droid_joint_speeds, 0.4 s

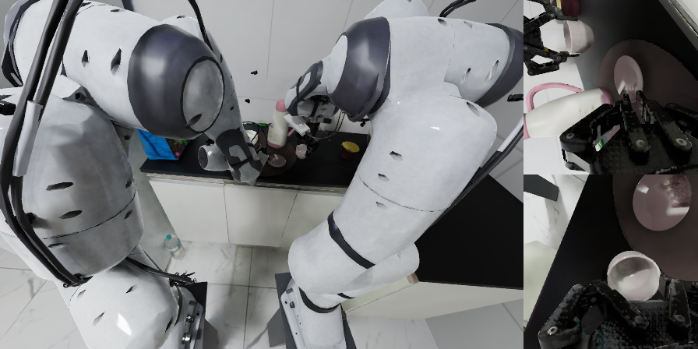R joints 3 8 -13 -123 1 131 57, 546 -314 90, -1 0 -100, 94 34 -1, 66. L joints -45 14 16 -134 -137 144 60, 521 -133 62, 51 -71 -49, -28 40 -87, 16. Camera -114 8 611, 69 -14 -71, -13 -99 7

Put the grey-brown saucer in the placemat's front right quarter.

[0.00, 0.00, 0.00, 0.00, 0.00, 0.00, 0.00, 0.71, 0.10, -0.17, 0.07, -0.06, 0.73, 0.09, -0.14, 0.69]
